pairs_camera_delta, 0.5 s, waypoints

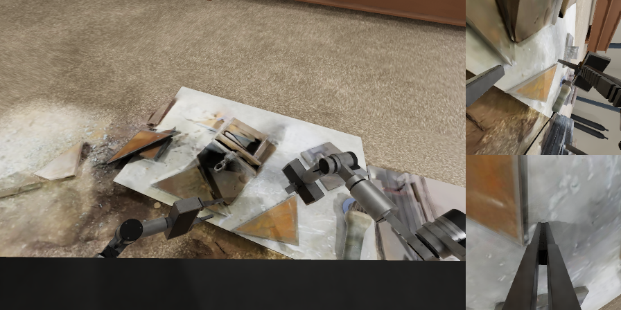R 234 150 932, -13 38 91, -52 -81 27, 0. L -65 197 808, 76 -8 65, 40 -72 -57, 92. Base. Camera 874, -1 -59 -81

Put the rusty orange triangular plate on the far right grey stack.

R: position x=-24 y=+11 z=-3 rotation rx=+0.0 ry=-0.1 rz=-0.2 | L: position x=+0 y=+0 z=+0 rotation rx=+0.1 ry=+0.0 rz=+0.0
